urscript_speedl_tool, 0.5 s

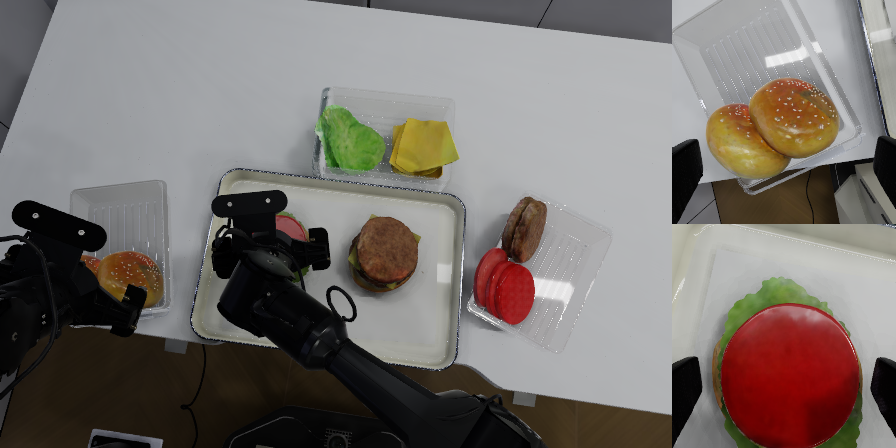R -88 709 200, -3 88 47, 100 -2 9, 98. L -283 602 125, -4 93 38, 93 17 -32, 99. Camera 755, 0 95 31, 100 0 0

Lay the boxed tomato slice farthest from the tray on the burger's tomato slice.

speedl(in_tool([0.007, 0.076, -0.073, -0.03, -0.10, 0.47]), a=5) # right
rq_move(2) # right
speedl(in_tool([0.000, 0.000, 0.000, 0.00, 0.00, 0.00]), a=5) # left
rq_move(0) # left
